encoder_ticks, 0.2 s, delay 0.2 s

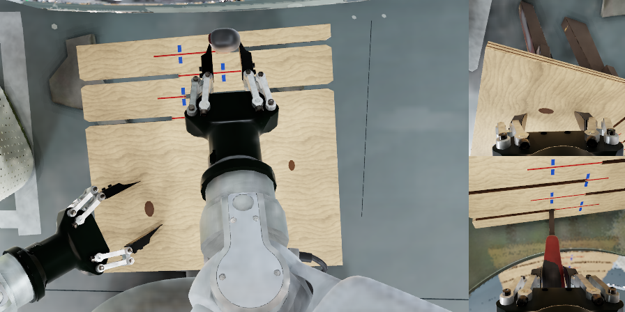R joints -145 -60 77 107 -51 -27 -47, 567 -73 330, 72 13 -68, -3 99 16, 29. L joints 23 -30 51 -108 138 -23 -8, 364 63 222, 26 -60 -76, 92 40 0, 66. Camera 529 -159 954, -13 13 -98, -4 -99 -12
403,1361,2928,3262,1465,1742,1516,29,2309,1704,2627,817,3618,1787,1955,66

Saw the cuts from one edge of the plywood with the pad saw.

411,1386,2966,3284,1454,1779,1487,0,2316,1704,2635,824,3623,1777,1960,65
